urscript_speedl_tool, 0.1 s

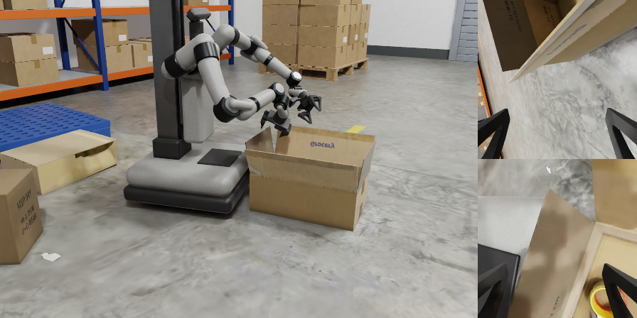R 147 569 1930, -31 76 57, 90 42 -8, 89. L 361 532 2059, 35 59 -72, -35 80 49, 89. Base. Camera 877, 0 34 94, 100 0 0

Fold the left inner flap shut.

speedl(in_tool([-0.035, -0.006, 0.117, -0.01, 0.03, -0.04]), a=5) # right
rq_move(0) # right
speedl(in_tool([0.000, 0.000, 0.000, 0.00, 0.00, 0.00]), a=5) # left
rq_move(1) # left
set_base([0.000, 0.000, 0.00])
